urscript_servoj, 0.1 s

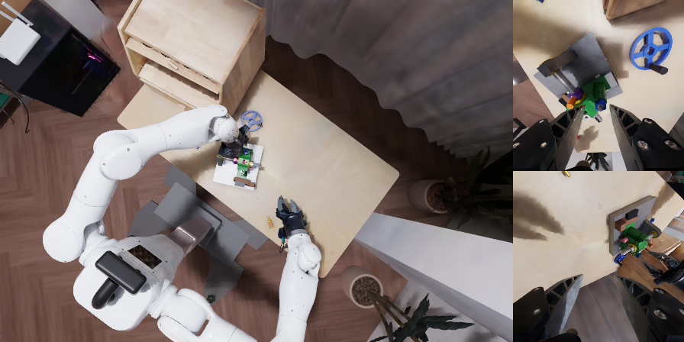R joints 51 -16 -83 -102 -60 -20 -15, 451 -280 165, 51 53 -68, -18 84 52, 52. L joints -18 -87 55 -58 101 -10 54, 514 -13 151, -4 -32 -95, 99 -12 0, 39. Camera 429 -148 1280, 4 3 -100, 58 -81 0
servoj([0.8982, -0.2789, -1.4484, -1.7747, -1.0465, -0.3536, -0.2612]) # right
rq_move(101) # right
servoj([-0.3087, -1.5145, 0.9602, -1.0065, 1.7658, -0.1722, 0.9391]) # left
rq_move(141) # left

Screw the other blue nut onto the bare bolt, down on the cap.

rq_move(105) # right
servoj([-0.3802, -1.4781, 0.9888, -1.1231, 1.7710, -0.2124, 0.9094]) # left
rq_move(138) # left
